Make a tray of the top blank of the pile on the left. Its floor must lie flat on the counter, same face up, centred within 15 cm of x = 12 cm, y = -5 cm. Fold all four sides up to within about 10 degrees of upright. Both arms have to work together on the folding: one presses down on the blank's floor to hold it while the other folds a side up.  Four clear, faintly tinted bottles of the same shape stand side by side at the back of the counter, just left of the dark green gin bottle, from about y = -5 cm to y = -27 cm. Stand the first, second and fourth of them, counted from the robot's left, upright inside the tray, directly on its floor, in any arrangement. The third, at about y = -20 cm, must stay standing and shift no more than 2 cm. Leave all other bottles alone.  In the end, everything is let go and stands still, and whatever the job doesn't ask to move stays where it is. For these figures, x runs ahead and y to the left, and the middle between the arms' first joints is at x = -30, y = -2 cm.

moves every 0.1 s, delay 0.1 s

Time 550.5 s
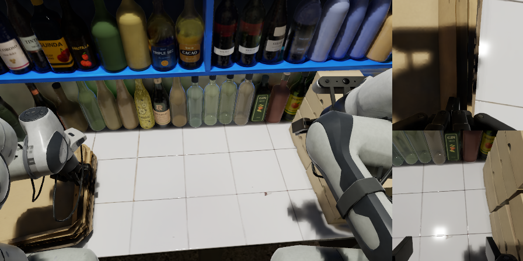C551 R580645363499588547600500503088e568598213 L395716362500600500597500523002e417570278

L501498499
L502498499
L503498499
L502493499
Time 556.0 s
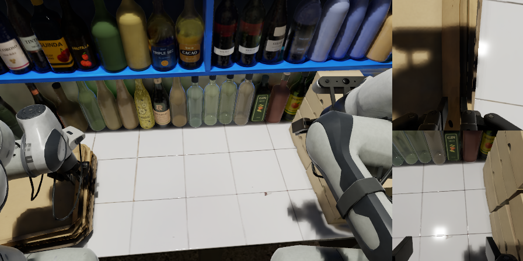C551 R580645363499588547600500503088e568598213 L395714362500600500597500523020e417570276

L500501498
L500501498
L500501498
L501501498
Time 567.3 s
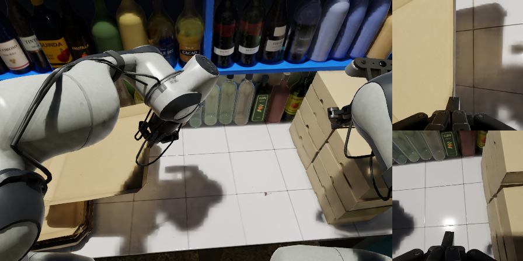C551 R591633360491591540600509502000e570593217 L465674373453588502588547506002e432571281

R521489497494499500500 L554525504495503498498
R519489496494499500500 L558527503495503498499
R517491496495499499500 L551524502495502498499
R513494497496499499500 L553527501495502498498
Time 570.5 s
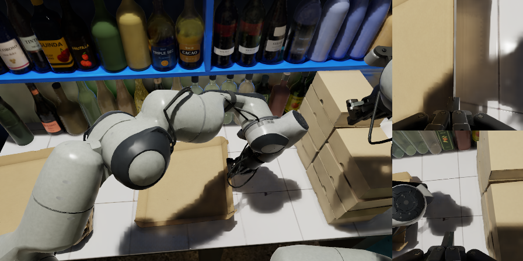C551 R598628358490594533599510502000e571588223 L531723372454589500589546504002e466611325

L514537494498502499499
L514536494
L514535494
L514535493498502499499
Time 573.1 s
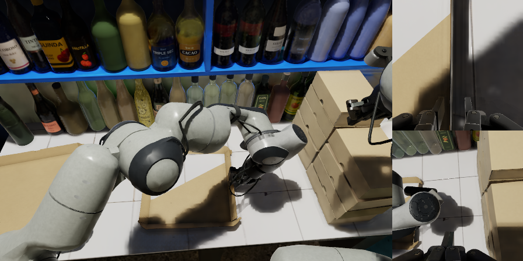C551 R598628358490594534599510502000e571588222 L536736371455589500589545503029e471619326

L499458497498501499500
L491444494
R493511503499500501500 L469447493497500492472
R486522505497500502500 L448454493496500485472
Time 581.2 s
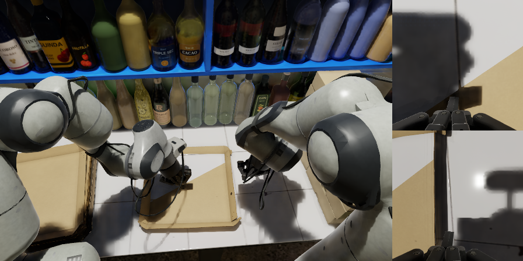C551 R545725373469595503595531502000e565573298 L488740371531595493595469503000e418588324

R496529500 L493512495
R497534501 L493512495
R500534503 L493512495
R502531504 L493511495
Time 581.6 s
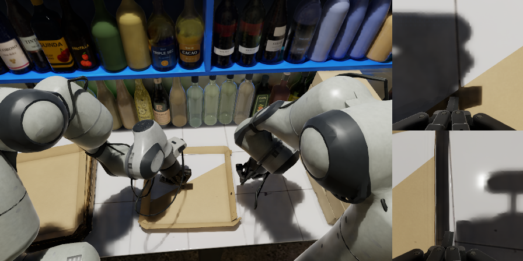C551 R543730372467594503594533502000e563574301 L488740371531595493595469503000e418588324

R503528505 L493511495
R503525505 L493511495
R504519504 L493511495
R504515504 L493511495
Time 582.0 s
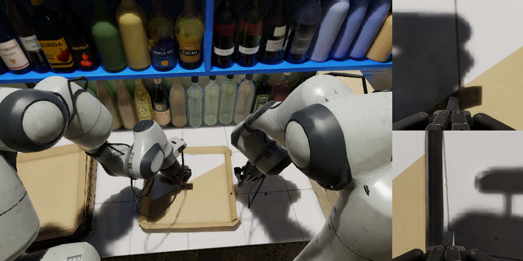C551 R543735372468595502595532503000e560577307 L488740371531595493595469503000e418588324

R498511503 L493511495
R491508503 L493512495
R484507502 L493512495
R480507502 L493512495
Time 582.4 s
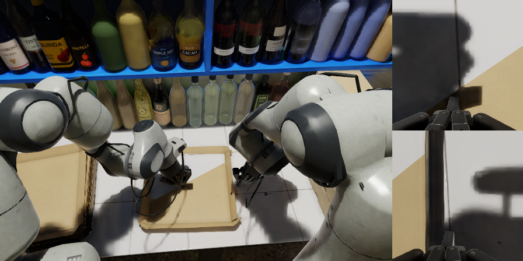C551 R541737373468595502595532503000e559578309 L488740371531595493595469503000e418588324

R480506501 L493512495
R481505501500503498500 L493512495
R481503500499503498500 L493512495
R480501500499503499500 L493512494
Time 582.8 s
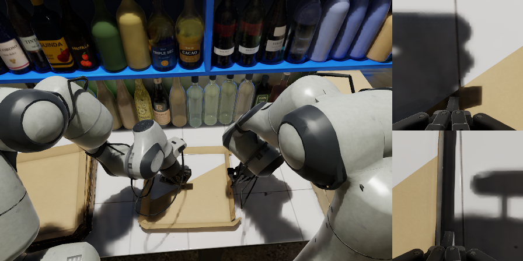C551 R536736373468595502595532505000e558578308 L488740371531595493595469503000e418588324

R479500500499503499500 L493512494
R479498500499503499500 L493512494
R483499500499503499500 L493512494
R485499500499503499500 L493512494
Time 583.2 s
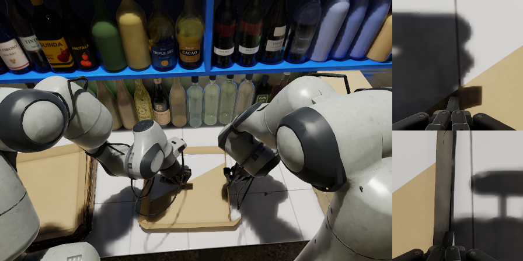C551 R533736373468595502595532504000e557578308 L488740371531595493595469503000e418588324

R485499500 L493512494
R485499500 L493512494
R496497500 L493512494
R507494500 L493513494
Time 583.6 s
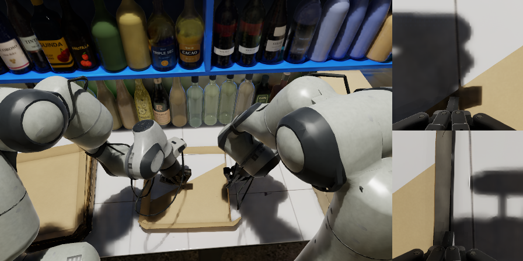C551 R533736373468595503595532503000e557578308 L488740371531595493595469503000e418588324

R511481500 L493513494
R514468500 L492513494
R503454489 L492513494
R490444477500503500500 L492513494
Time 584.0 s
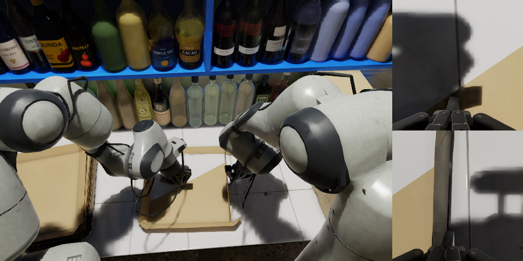C551 R536731375470595502595530504000e559576303 L488740371532595493595469503000e418588324

R478455462501503500500 L492513494
R470470453501503500500 L492513494
R468486449 L492513494
R477497459501502498500 L492513493
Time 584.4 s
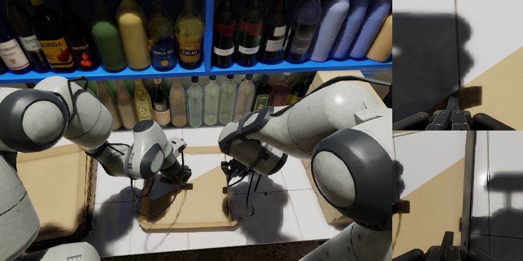C551 R528721368468595502595532504000e564571292 L488740371532595493595469503000e418588324

R478501463501503497500 L492513493
R477502465501504498500 L492513494
R473501464501505498500 L492513494
R478499469502504499500 L493513494
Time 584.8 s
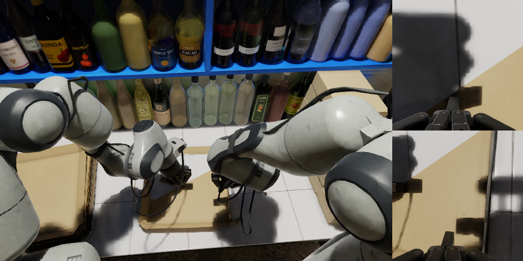C551 R519721356470595501595530505000e564570285 L488740371532595493595469503000e418588324

R477497468502504499500 L493513494
R476496467502504499500 L493512494
R473496464502505499500 L493512494
R478496469503505499500 L493512494
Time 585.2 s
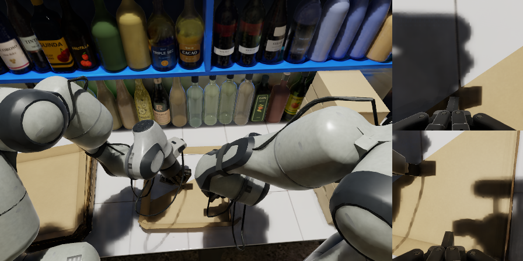C551 R511722347470596501595529505000e563570282 L488740371532595493595469503000e418588324

R478497468503504499500 L493512494
R478497467503504499500 L493512494
R475497465502504499500 L493512495
R481497471502504499500 L493511495
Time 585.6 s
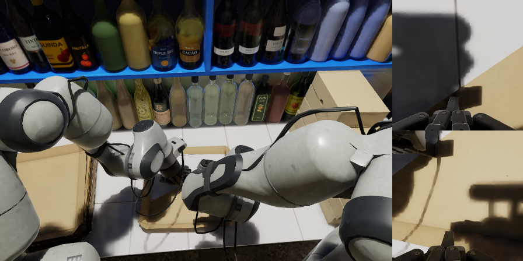C551 R503722339471596502596529505000e562570279 L488740371532595493595469503000e418588324

R480498470502504499500 L493511495
R479498469502505500500 L493511495
R476499466502505500500 L493511495
R482500473502504499500 L493511495
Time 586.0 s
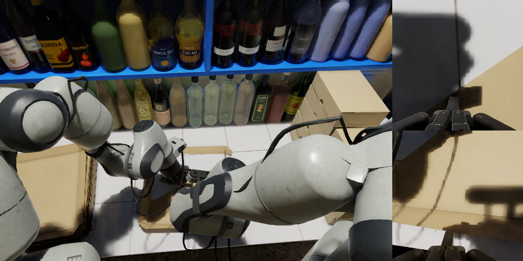C551 R495722330471596503596529505000e560570277 L488740371532595493595469503000e418588324

R484511476502504499500 L493511495
R486523480502504498500 L493511495
R491535488502503498500 L493511495
R494545496501502497500 L493511495
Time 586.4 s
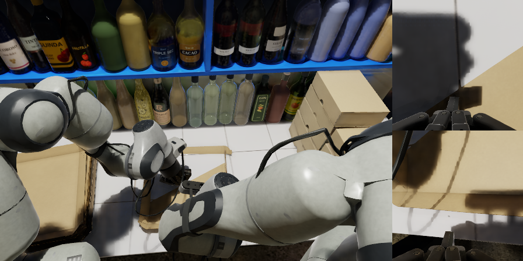C551 R489723320469595505595531503000e555571277 L488740371532595493595469503000e418588324

R497545503501501496500 L493511495
R499543507500502495500e444522544 L493511495
R501538509500502495500 L493511495
R503532508500502495500 L493511495
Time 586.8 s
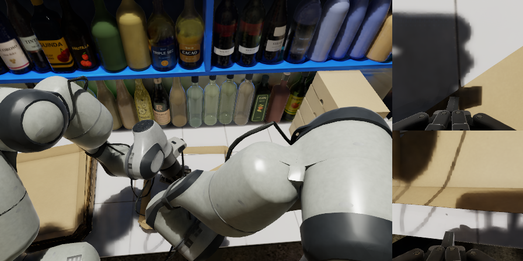C551 R487731319468595505595531504000e545574284 L488740371532595493595469503000e418588324

R505523507501502496500 L493511495
R505515505501502496500 L493511495
R504508507501501496500 L493511495
R504503511500501497500 L493511495
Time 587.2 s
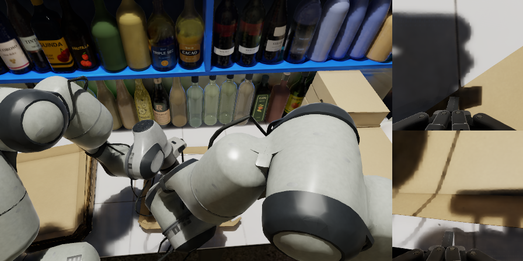C551 R487737321470595505595530503000e538577290 L488740371532595493595469503000e418588324

R506500514500501497500 L493511495
R507498516500503497500 L493511495
R508497516500503497500 L493511495
R509496515500503497500 L493511495
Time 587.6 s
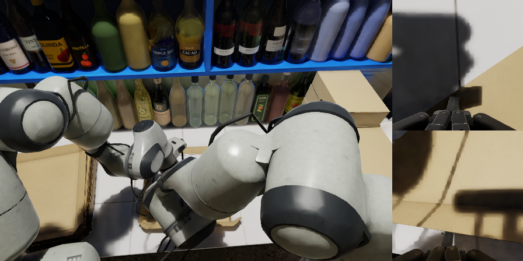C551 R486736326470595505595530504000e539577291 L488740371532595493595469503000e418588324

R509496513500503497500 L493511495
R510496514501503497500 L492513493
R510495517501503498500 L492513492
R510494519502503498500 L492513492
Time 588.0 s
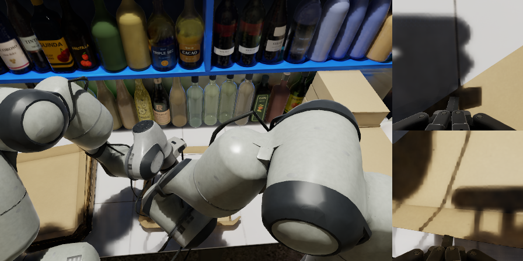C551 R485736327471596504596529505000e539577292 L488740371532595494595468503000e418589324

R510494521502503499500 L492513492
R510493521502504499500 L492513492
R510494518501504499500 L492513492
R509494515501504499500 L492513491
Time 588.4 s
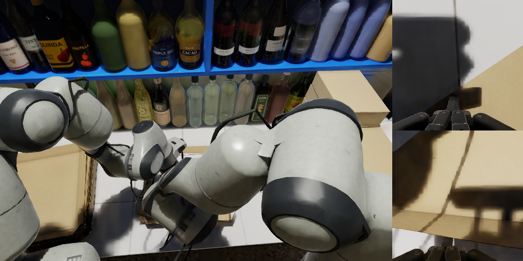C551 R486736330471596504596528505000e540577293 L488740372532595494595468503000e418589324

R509495511501503499500 L492513491
R509495508501503499500 L492513491
R509495506501503499500 L492513491
R509496506501503499500 L492513491
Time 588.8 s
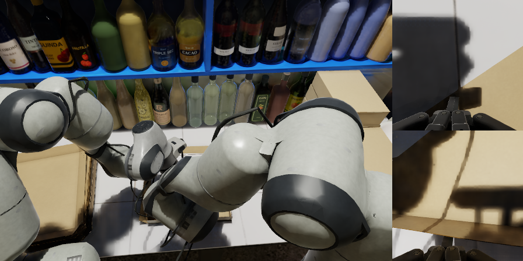C551 R486735332472596505596528504000e540577293 L488740372532595495595468503000e418589324

R509496505 L492513492
R508496504 L492513492
R506497502 L492513492
R503498501 L492513491
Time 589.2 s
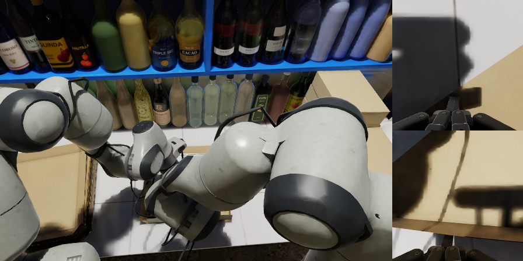C551 R487735333472596506596528502000e541577293 L488740372532595495595468503000e418589324

L492513491
L492513491
L492513491
L492513491
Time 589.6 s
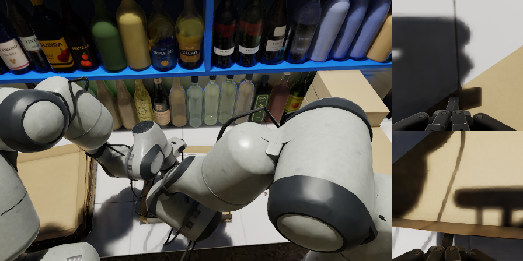C551 R488734333472596506596528502000e542576292 L488740372532595495595468503000e418589324

L492513491
R499495491 L492513491
R499490483 L492513491
R499470487 L492513491
R500451491499499502500 L492513491
R506454513498499507500e552481462 L493501492
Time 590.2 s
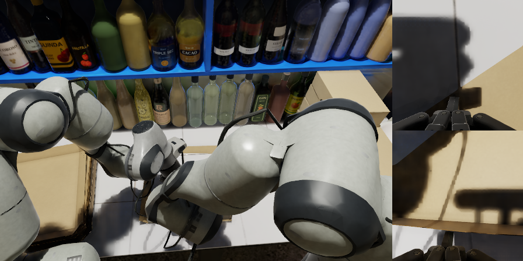C551 R487730334474596508596526502000e546575289 L488740372532595495595468503000e418588324

R515461532496499512500e544486479 L494488494
R522477552494498515500 L495467497
R521492565494496517500 L496446500
R516505569494496517500 L479437505501501500500
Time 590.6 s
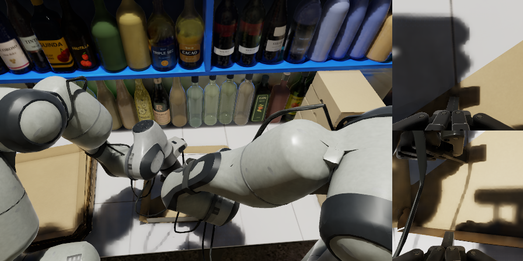C551 R492720344465593506594535501000e556571284 L490738371533594493594467503000e417587322

R509511573495496517500 L458435508503501501500
R502522563496497514500 L433455505505501501500
R497533553496497511500 L416478499505501501500
R493544536497497507500 L408497493505500501500
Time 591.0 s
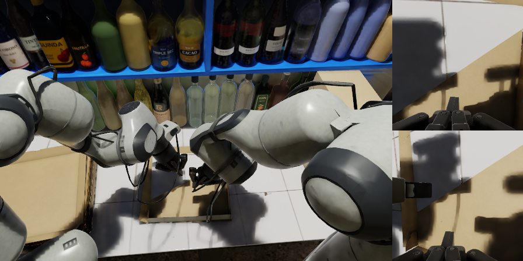C551 R499719364449586501586551501000e557573294 L481720376540592495592460503000e410579309

R490549523498497505500 L409505490504500500500
R488550514499498503500 L415506491503500499500
R489548509499498503500e477527547 L420504492503501499500
R489535507500498503500e484521536 L434503492503501500500
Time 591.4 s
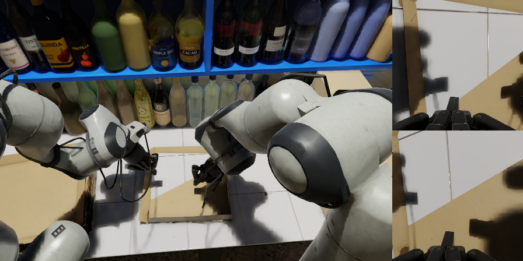C551 R499730368448585499585552500000e551578305 L457721376544590500590456503000e404576300

R490524507500498503500 L446502492502501500500
R491515507501499503500 L467502491
R491510507502499503500 L481502491500502503500
R490508505502499503500 L492502491500502503500
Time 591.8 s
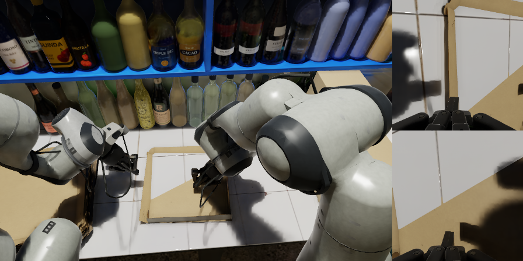C551 R499734369447585498585553500000e549581310 L445721376547588502588453503000e400576297

R491509504 L495502491500502504500
R493509503 L494502491500502504500
R496509503 L493502491500502504500
R498507502 L491502492500502504500
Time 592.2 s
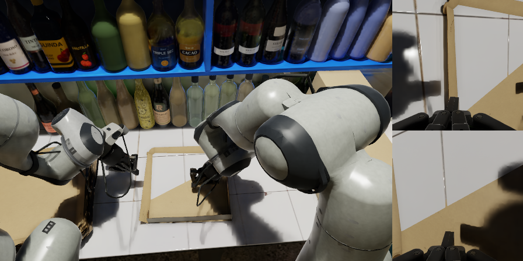C551 R497735370446584499584554502000e548581311 L446721375547588501588453503000e400576297

R499504501 L489502494500501504500
L489501497500501504500
R499497500 L492500500500500503500
R499495499 L496499501
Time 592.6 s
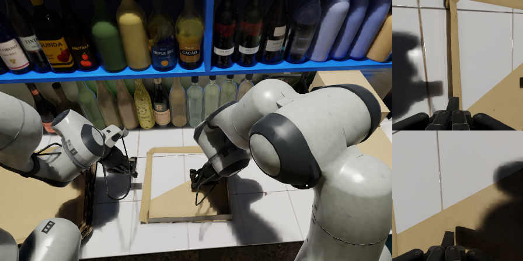C551 R496737370446584499584554502000e547583313 L444722374544590501590456502000e403575296

R500496499 L499499502
R500496498 L502499502
R500496498 L502499502
R500496498 L503499501
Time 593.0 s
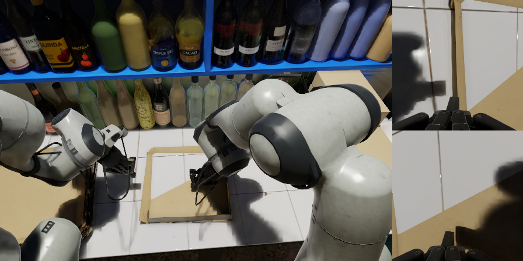C551 R496737371445584499584555502000e547583313 L443722373543590501590457502000e406574295

R501496498 L503499501
R501496498 L503499501
R501496498 L503499502
R501497498 L503499502
R501498497 L503499502
R501499497 L503499502
R501500497 L503499502
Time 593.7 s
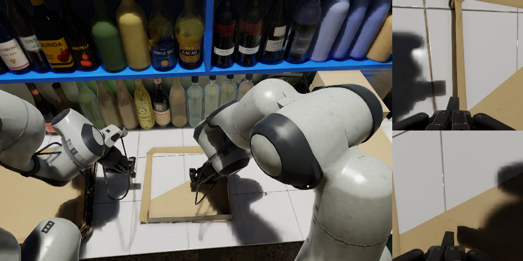C551 R496736371445584499584555502000e547583313 L443722373543590501590457502000e406574295

R501500498 L503499502
L503499502
L503499502
L503500501
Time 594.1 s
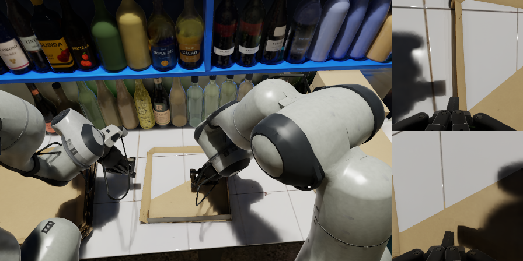C551 R496736370445584499584555502000e548582313 L443722374543590501590457502000e406574295

L502500501
hold
hold
hold
